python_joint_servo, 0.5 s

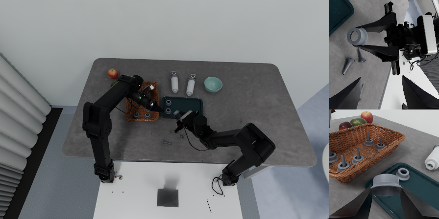R joints 40 88 24 48 0 -6, 316 -48 116, 74 60 -30, 65 -75 8, 32. L joints -19 107 90 -69 60 26, 295 49 189, -25 -83 -50, -58 -28 76, 47. Camera -185 22 953, 54 0 -84, 2 -100 1
right.servo_j([0.690, 1.541, 0.420, 0.840, 0.008, -0.097])
right.gripper.move(0.032)
left.servo_j([-0.330, 1.875, 1.563, -1.198, 1.048, 0.457])
left.gripper.move(0.047)

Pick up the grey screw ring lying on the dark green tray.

right.servo_j([0.704, 1.617, 0.365, 1.221, -0.287, -0.480])
right.gripper.move(0.000)
left.gripper.move(0.048)
